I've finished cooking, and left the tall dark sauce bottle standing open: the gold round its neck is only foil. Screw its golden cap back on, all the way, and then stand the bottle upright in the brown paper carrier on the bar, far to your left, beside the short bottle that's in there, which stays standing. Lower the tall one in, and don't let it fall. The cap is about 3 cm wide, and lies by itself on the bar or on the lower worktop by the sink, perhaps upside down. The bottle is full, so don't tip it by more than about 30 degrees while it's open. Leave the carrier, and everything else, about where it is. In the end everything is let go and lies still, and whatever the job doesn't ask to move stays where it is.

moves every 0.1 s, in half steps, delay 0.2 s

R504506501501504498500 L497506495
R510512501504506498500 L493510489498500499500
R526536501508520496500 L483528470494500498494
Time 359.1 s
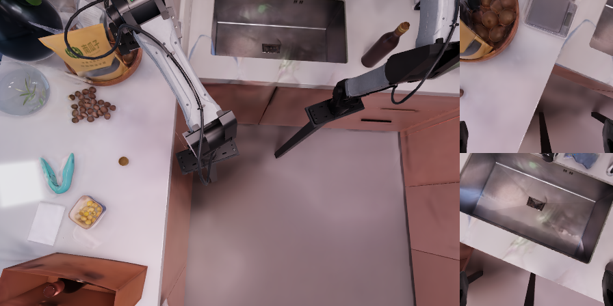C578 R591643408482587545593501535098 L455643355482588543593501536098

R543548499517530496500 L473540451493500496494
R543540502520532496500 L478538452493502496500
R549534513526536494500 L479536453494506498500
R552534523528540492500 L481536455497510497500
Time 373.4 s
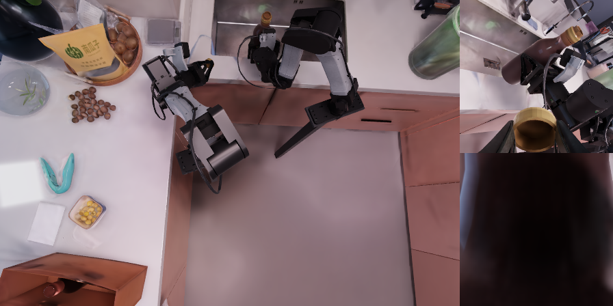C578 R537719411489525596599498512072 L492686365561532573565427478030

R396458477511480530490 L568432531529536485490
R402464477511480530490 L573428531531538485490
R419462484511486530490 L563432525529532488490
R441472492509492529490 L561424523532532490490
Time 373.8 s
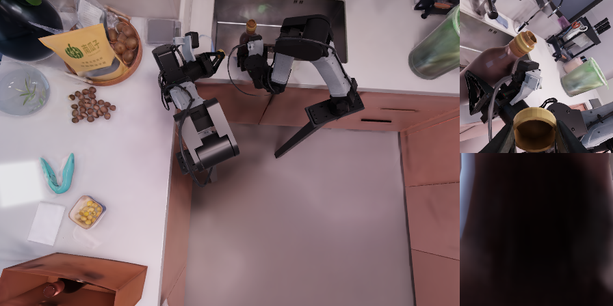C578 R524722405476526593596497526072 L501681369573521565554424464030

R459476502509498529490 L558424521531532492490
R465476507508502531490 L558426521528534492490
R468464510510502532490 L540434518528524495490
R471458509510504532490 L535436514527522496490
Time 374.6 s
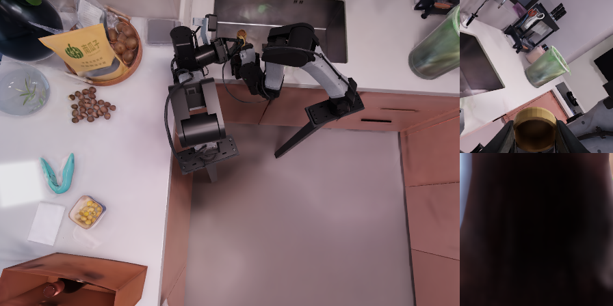C578 R518730402469527591594495534072 L516672375588507547535422447030

R485484503504502514490 L522456505521514500490
R487490502502502510490 L522458505521514500490
R490494499502500507490 L525460505520514498490
R493500499499500504490 L523460504520514498490
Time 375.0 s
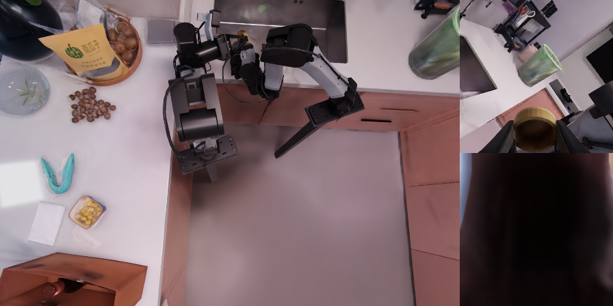C578 R518731402468526591594497534072 L518669376590505543531423444030

R493504499 L521460503521512500490
R493502499 L516462503520510501490
R493502499 L513466500520508501490
R493502499 L510468501519506503490
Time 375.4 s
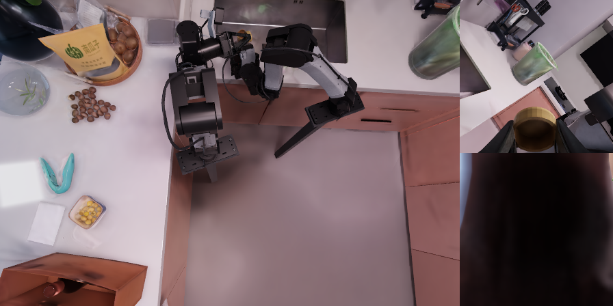C578 R518731402468526591594497534072 L521668376592503540527423442030

R493502499 L510472501517506501490
R493502499 L508474499516506503490
R493502499 L508472499517506501490
R496502499 L507476501516504503490
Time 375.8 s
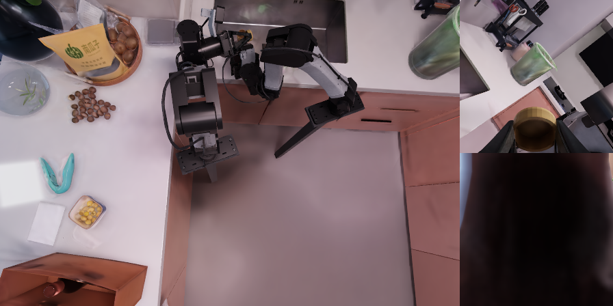C578 R518731402468526591594497534072 L521667376592502539527424441030

R497502497 L506484500512504502490
L503492500507502501490
L501496498
hold
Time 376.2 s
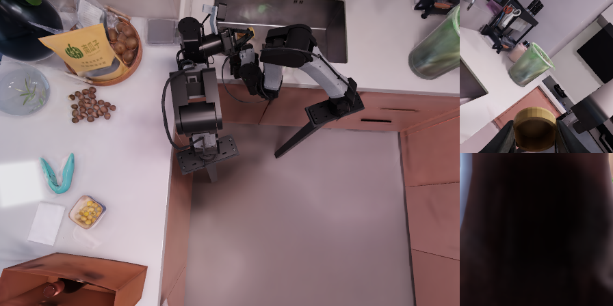C578 R517731402468526591594499534072 L522664377593501537526427436030

hold
hold
L500504500
L500504500
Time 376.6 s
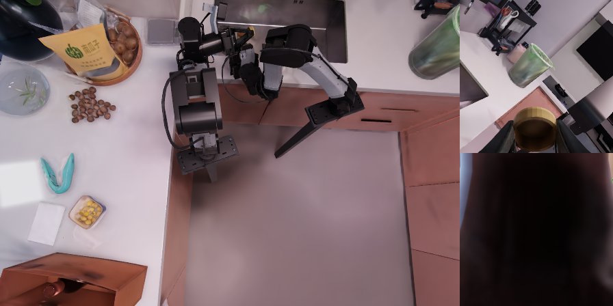C578 R517731402468526591594499534072 L522663376593500536526429434030

L500504500
L500504500
L500504500
L500504500
hold
hold
L500504500
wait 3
R502502501500500497526
R502502501500500497526
R502502501500500497524
hold
R504502501
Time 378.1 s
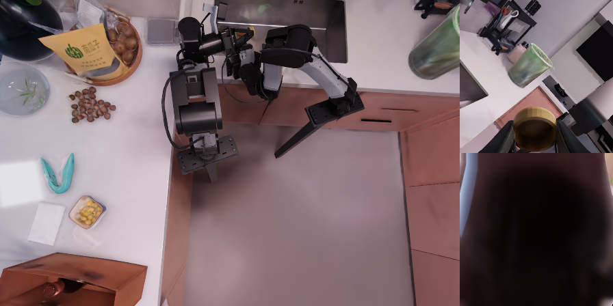C578 R517731402467526591594499534097 L522663376593500536526429435030

hold
hold
R504496495
R506492490500498500500
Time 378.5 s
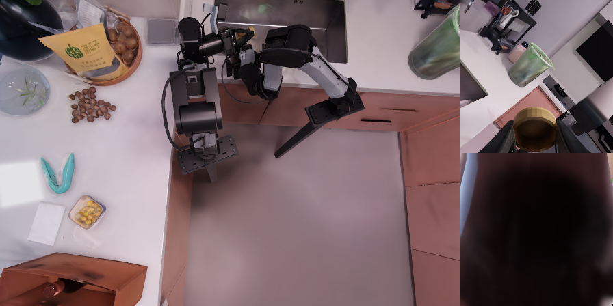C578 R517731402467526591594499534097 L522664376593500536525429435030

R517474465500490497500
R525456443502484494500
R522436443502474491500
R510424454505468491500
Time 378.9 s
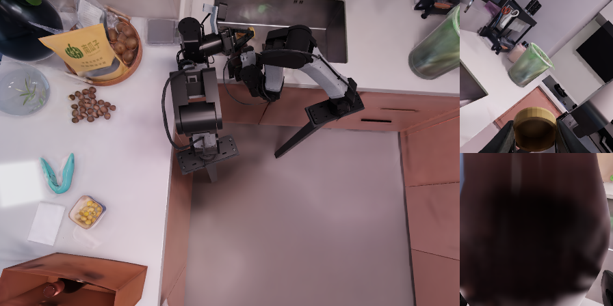C578 R520732399467529590593495536097 L522664376593500536525428435030

R509428471505464488500
R508436478506458481500
R506440484508454478500
R505440491510450479500
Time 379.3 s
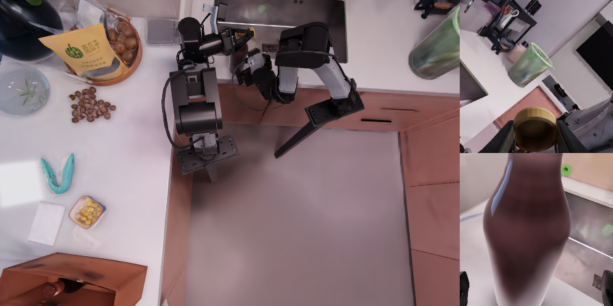C578 R524723391457532584586486549097 L522664376593500536525428435030

R501444493514446480500
R498446493517444480500
R491444492520442486500
R485440490525440489500
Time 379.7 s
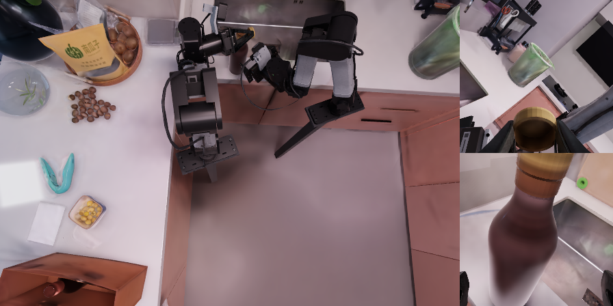C578 R528715391444534575572476565097 L522664376593500536525428435030

R483438486526438494500
R483438483527438496500
R481432476528436501500
R483430470530436505500
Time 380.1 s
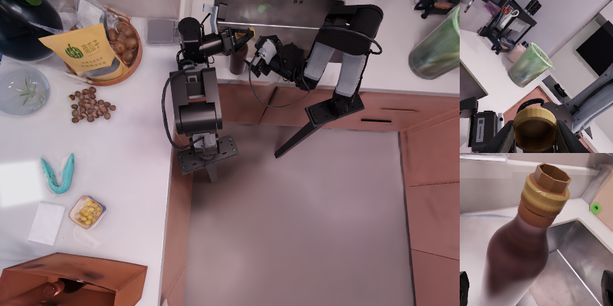C578 R529708393430532564554465577097 L522664376593500536525428435030

R486432461529436506491
R489434457528436508491
R492430451526436509488
R494430448525436511493
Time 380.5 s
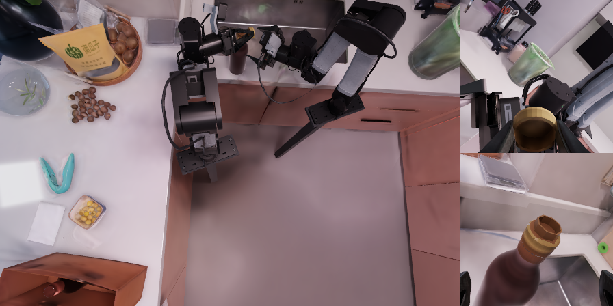C578 R527698393415523548535456583091 L522664376593500536525428435031

R498430446524434512489
R500428448524434512493
R503424450522434514489
R507422448522434514493
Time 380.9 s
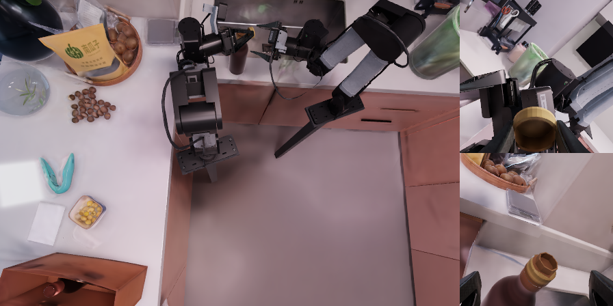C578 R528688389405514527516448584078 L522664376593500536525428435031

R513426451519434511491
R519430453518434510494
R522432456516436509494
R526436457516436509500
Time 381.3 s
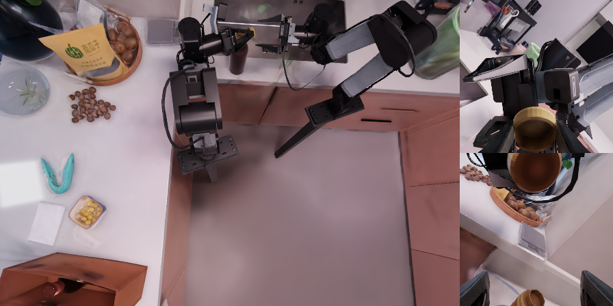C578 R529677386400505502498440580065 L522664376593500536525428435031

R527446460513442506500
R527452465510450506500
R520470470506464502500
R515484476502476501500
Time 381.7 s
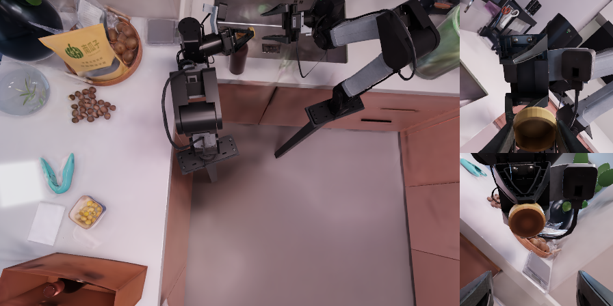C578 R531667384403501477482433572061 L522664376593500536525428435031

R511494483500484500500
R509494489500490500500
R508494494500494500500
R505494497
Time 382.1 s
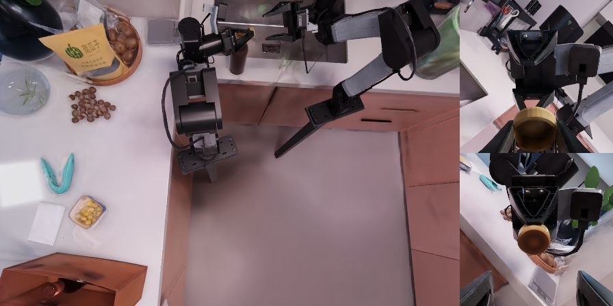C578 R533665381406501467475431568061 L522664376593500536525428435031

R504494498
R503494500
R501494498
R500496500
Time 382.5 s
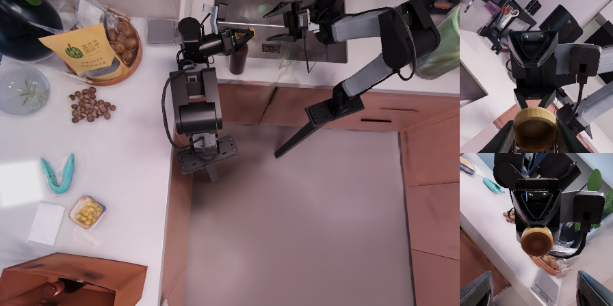C578 R533664380406500465474431568061 L522664376593500536525428435031

hold
hold
hold
hold
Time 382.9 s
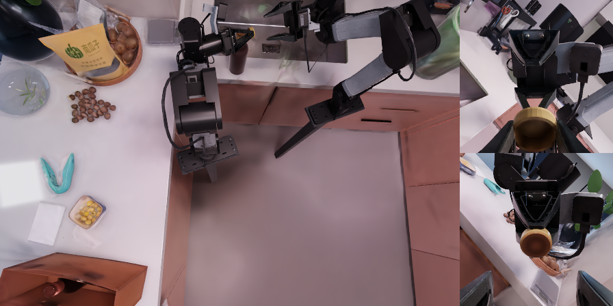C578 R533664380407500464474431568061 L522664376593500536525428435031

R494498498
R488500495
R475500489
R465500486
R468500491
R469500497500504500492
R470502501498506499492
R469504497498504499495
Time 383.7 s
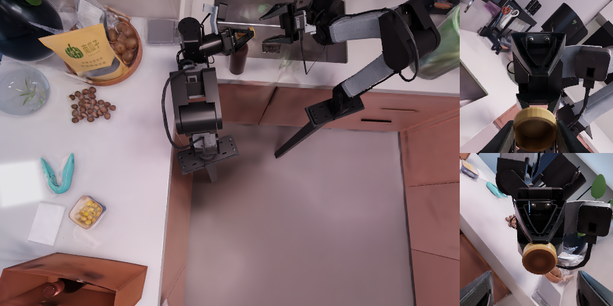C578 R530663377407500462473431567060 L522664376593500536525428435031

R472508499
R473510501
R475512502497506497500
R476512503497506497500
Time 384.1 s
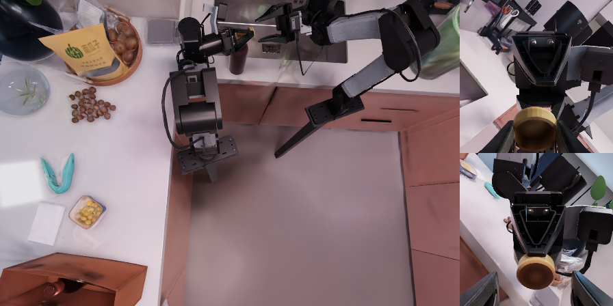C578 R526662376407500462473430566053 L522664376593500536525428435031

R479514503497504497500
R479514503
R482514503
R486512504
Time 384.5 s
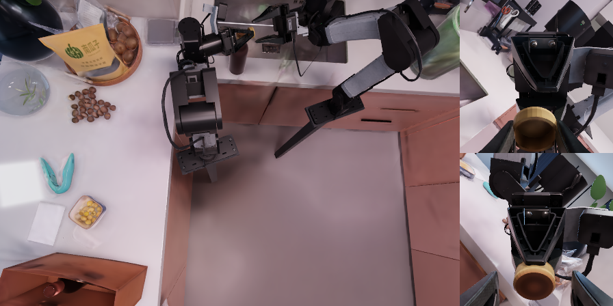C578 R524662375407500463473430566053 L522664376593500536525428435031

R490512505
R492512506
R490512505
R490512505
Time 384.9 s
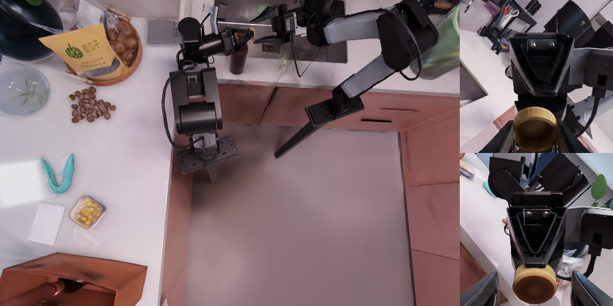C578 R523662375407501463473430567053 L522664376593500536525428435031

R492510504
R496504502
hold
hold
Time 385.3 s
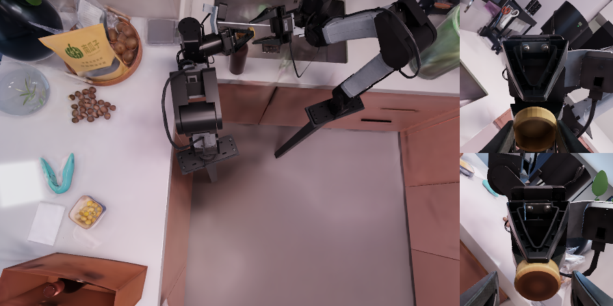C578 R522664376407501464473432568053 L522664376593500536525428435031

hold
hold
R500498500502500501460
R500498500502500501460
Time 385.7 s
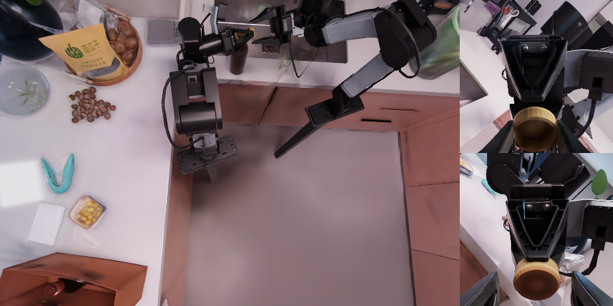C578 R522664376407501464473432568053 L522664376593500536525428435031

R500500500500500500464
R501500498500500500470
R501500498500500500470
R501500498500500500470
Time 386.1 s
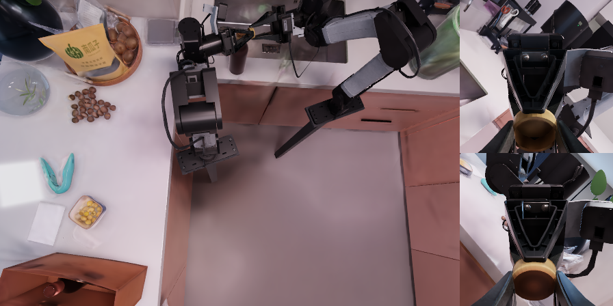C578 R522664376407501464474431567030 L522664376593500536525428435031

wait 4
L499498502500500500532
L499498502500500500532
L499498502500500500528
L499498502
hold
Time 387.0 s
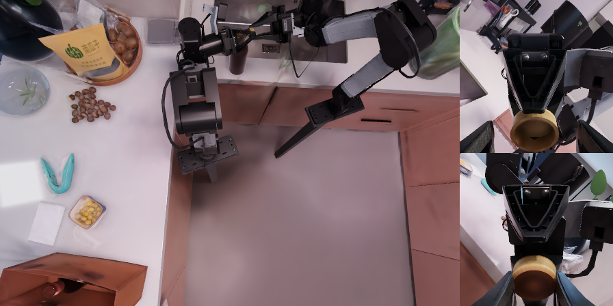C578 R522664376407501464474431567030 L522664376593500536525428435061

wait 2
R507500501 L491500498
R515502504 L485500496
R517506511500502497490 L478510489500496503500
R517510517501504496490 L473518482500494503500
R494528526504510485490 L474544472501484508507
R471542531507516477490 L481564463502478513507
R464540530505516475490 L488560468504478514500
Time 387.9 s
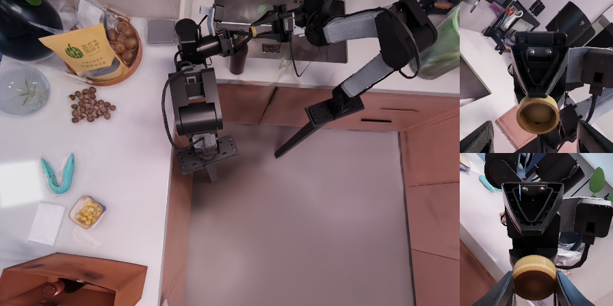C578 R523665378406502466474431567030 L519666376592501539528428437062

R454548529509518468490 L487566481507474516500
R451560529510520461490 L485568493507470519500
R448568530512520452490 L483576501507464522507
R453576528511518447490 L482574511511462525507
